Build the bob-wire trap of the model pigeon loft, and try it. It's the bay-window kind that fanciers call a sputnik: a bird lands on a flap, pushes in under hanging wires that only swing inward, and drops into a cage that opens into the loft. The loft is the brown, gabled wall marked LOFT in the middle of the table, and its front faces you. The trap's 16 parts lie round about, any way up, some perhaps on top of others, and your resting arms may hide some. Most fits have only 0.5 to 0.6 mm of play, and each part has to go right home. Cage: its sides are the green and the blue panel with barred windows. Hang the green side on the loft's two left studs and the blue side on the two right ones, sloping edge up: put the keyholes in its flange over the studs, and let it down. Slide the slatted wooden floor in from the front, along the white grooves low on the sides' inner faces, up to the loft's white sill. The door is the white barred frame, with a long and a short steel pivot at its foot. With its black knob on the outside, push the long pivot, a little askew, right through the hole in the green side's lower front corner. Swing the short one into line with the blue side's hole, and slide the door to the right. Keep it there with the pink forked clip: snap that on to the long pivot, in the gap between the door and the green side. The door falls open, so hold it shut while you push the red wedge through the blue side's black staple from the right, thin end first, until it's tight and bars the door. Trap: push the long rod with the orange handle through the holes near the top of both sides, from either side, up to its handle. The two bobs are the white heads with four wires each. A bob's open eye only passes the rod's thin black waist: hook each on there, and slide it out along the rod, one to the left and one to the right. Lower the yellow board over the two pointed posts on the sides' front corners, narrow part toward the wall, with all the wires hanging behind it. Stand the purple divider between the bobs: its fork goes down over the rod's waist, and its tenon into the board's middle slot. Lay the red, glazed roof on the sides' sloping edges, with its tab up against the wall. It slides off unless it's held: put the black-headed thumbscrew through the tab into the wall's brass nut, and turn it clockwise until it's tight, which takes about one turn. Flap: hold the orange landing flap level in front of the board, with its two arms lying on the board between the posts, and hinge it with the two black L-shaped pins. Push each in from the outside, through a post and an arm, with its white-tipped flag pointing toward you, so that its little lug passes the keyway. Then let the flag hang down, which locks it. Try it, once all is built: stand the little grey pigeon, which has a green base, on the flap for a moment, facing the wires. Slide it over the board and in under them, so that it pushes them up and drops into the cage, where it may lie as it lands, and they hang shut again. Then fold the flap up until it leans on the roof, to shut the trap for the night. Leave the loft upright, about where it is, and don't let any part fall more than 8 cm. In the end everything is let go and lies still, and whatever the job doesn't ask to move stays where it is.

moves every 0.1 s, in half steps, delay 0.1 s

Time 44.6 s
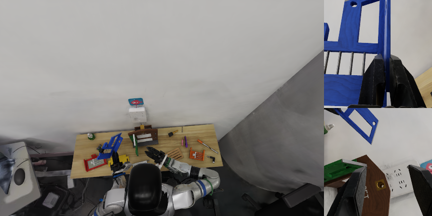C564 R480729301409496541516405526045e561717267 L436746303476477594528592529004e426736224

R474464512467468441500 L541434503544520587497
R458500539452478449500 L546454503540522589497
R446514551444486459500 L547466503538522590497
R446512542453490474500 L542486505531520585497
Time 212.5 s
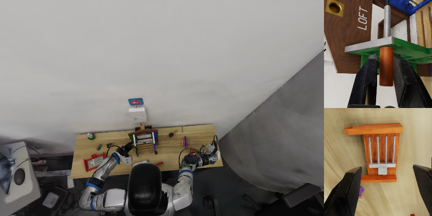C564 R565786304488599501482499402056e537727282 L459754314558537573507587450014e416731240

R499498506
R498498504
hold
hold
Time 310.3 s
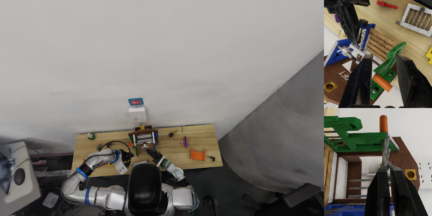C564 R480755307420499560501400499003e540744242 L460744294554583513435550443023e407700254

L474526507436432486500
L472524506434430485500
L470522507435430483500
L469518509436432481500
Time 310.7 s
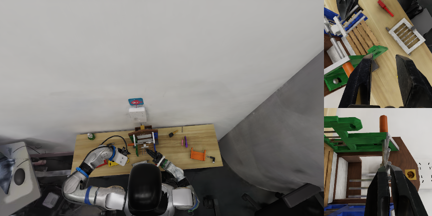C564 R480755307420499560501400499003e540744242 L455748295558581504471525408023e407702255

L469514513437432478500
L471510517440432472500
L470508521441430471500
L471506526444430465500
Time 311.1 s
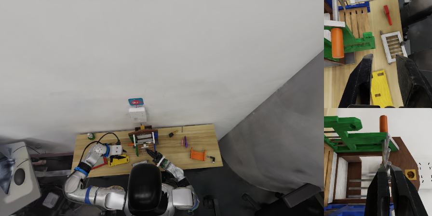C564 R480755307420499560501400499003e540744242 L450750299570571502513491401023e407705255

L472504529444432463500
L473502531444432459500
L474502534446434455500
L480502532448438452500
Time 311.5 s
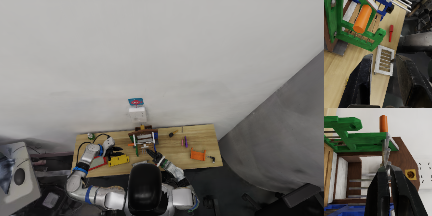C564 R480755307420499560501400499003e540744242 L445751304582557511540458419023e408709256

L482504531449440450500
L489504530448444447500
L496508530446448442500
L509508527445456439500
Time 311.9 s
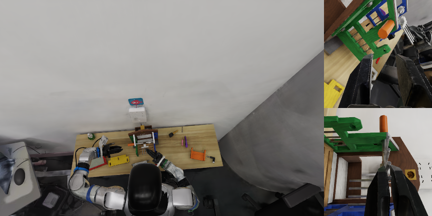C564 R480755307420499560501400499003e540744242 L444754309591531529541419458023e411717258

L520506523445462435500
L531506513446474438500
L538506510449482441500
L536504504461490456500
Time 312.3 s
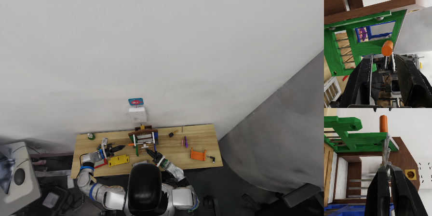C564 R480755307420499560501400499003e540744242 L450755312592507539512401490023e415724261

L530502502470496465500
L516500499484500483500
L508502497491502491500
L504500496
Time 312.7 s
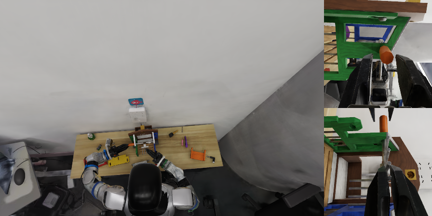C564 R480755307420499560501400499003e540744242 L452756313592500540501400500023e417727263

L504500496
L506500496
L506500496
L504502497
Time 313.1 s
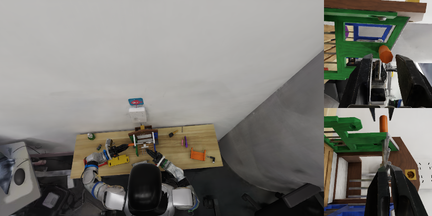C564 R480755307420499560501400499003e540744242 L452756312592500540500400500023e417727263

hold
hold
hold
hold
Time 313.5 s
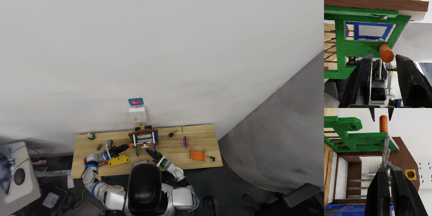C564 R480755307420499560501400499003e540744242 L453756312592500540500400500023e417727263

L508500502
L515500505
L520498510
L516494512
L513494511
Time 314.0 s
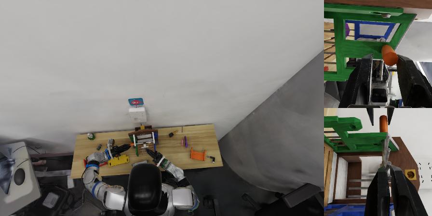C564 R480755307420499560501400499003e540744242 L456756313592501538501400501023e418728263

L513494511
L514492512e509516496
L514492512e510518494
L505496507
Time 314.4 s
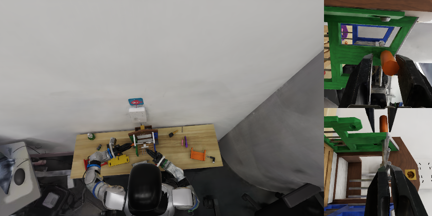C564 R480755307420499560501400499003e540744242 L459756314592500539499400501023e419729263

L496498504
L497500501501498503476
L497500501502498501476
L500500500500498500486
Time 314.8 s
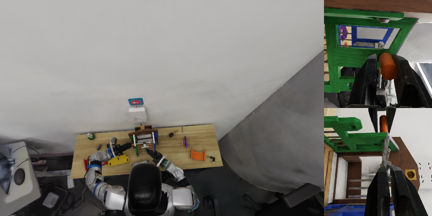C564 R480755307420499560501400499003e540744242 L458756315592501539501400500015e420730263

L500500500500500500486
L500498500500500500486
hold
hold
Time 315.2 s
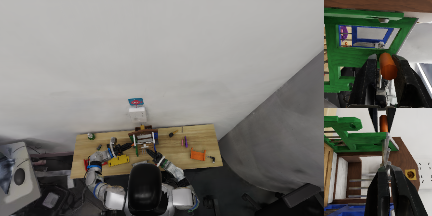C564 R480755307420499560501400499003e540744242 L458756315592501539501400500015e419730262

hold
hold
R500500504
R500498509
R500500509
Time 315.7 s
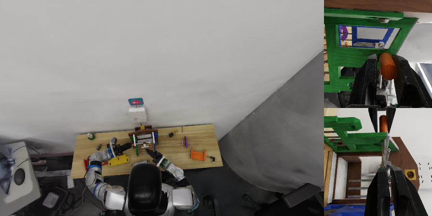C564 R480754308420499560501400499003e540744242 L458756315592501539501400500015e419730262

R502502505
hold
hold
hold
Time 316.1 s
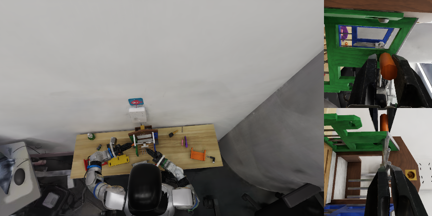C564 R480755308420499560501400499003e540744243 L458755315592501539501400500015e419730262

R500498504
R502498505
R501498507
R499500506
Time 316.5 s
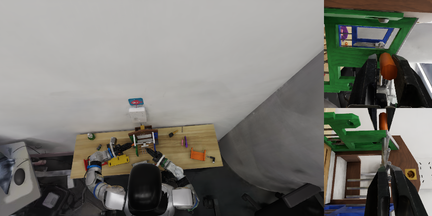C564 R480754309420499560501400499003e540744243 L458755315592501539501400500015e419730262

R499502506
R499502506
R499500506
R500500509
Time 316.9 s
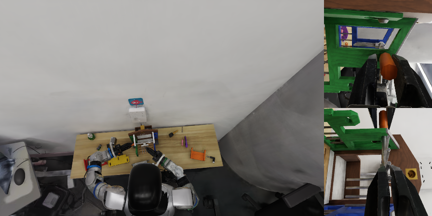C564 R480754310420499560501400499003e540744244 L458755315592501540501400500015e419730262

R500500504
hold
hold
hold
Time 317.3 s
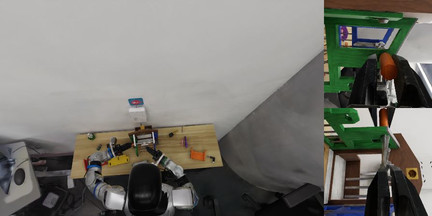C564 R480754311420499560501400499003e539744245 L458755315592501540501400500015e419730262

R499500502
R497502505
R498502504
hold
R498498499
R496496498
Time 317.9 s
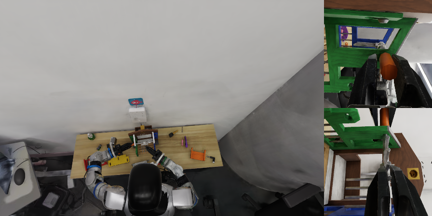C564 R479755311420499560501400500003e539745245 L458755315592501540501400500015e419730262

R494496499
R494498499
R494502499
R495504497
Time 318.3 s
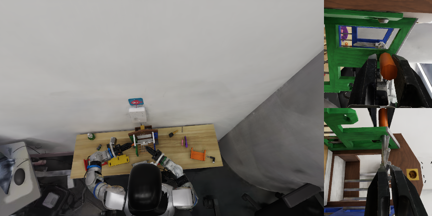C564 R479754311420499560502400500003e539745245 L458755315592501540501400500015e419730262

R495504497
R494504495
R495502493
R495502493
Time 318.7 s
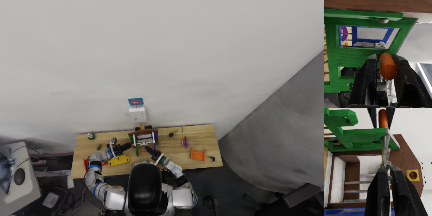C564 R478754311420498560502400500003e538745245 L458755315592501540501400500015e419730262

R494500495
R493498496
R493500496
R495502497
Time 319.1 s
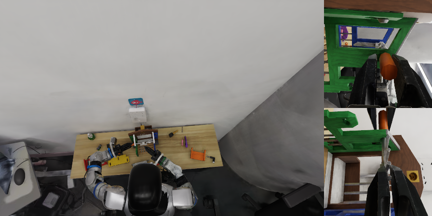C564 R478754311420499560502400500003e538745245 L458755315592501540501400500015e419730262

R495502497
R496502496
R496502498
R497502496
R497502496
R497502496
